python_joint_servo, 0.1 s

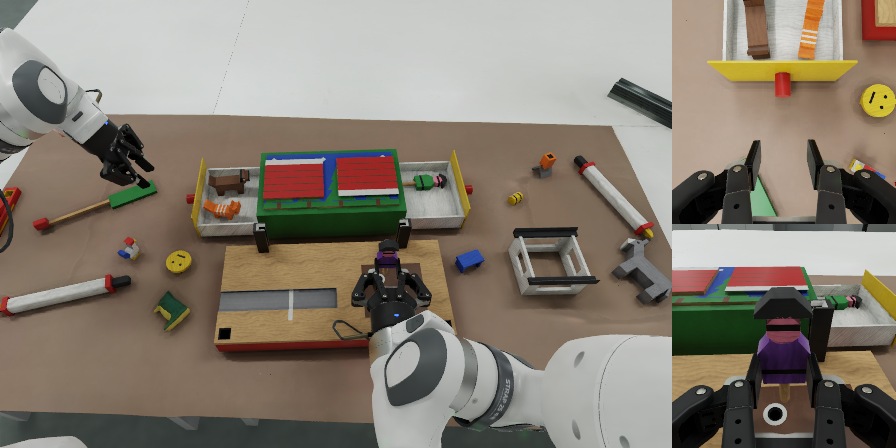R joints 9 -10 48 -155 -110 126 153, 399 -91 125, 96 3 -26, 3 -100 1, 37. L joints 13 11 -9 -111 -23 119 106, 597 421 129, 3 -37 -93, -100 -8 0, 45. Camera -2 -10 827, 57 2 -82, 4 -100 0
right.servo_j([0.162, -0.173, 0.833, -2.714, -1.916, 2.196, 2.673])
right.gripper.move(0.037)
left.servo_j([0.231, 0.191, -0.157, -1.940, -0.409, 2.085, 1.851])
left.gripper.move(0.045)

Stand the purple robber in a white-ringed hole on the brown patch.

right.servo_j([0.158, -0.136, 0.836, -2.711, -1.979, 2.192, 2.709])
right.gripper.move(0.000)
left.gripper.move(0.044)
